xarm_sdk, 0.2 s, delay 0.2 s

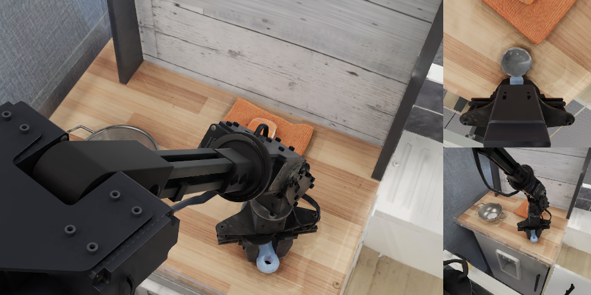R 265 -62 14, -1 0 -100, 56 -83 0, 21. Camera 12 -134 593, 50 24 -83, 44 -90 0
arm.set_servo_cartesian([264.7, -62.1, 14.1, -179.9, 0.5, 33.9])
arm.set_gripper_position(318)

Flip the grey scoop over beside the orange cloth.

arm.set_servo_cartesian([266.9, -62.8, 12.4, -180.3, 0.2, 33.9])
arm.set_gripper_position(614)
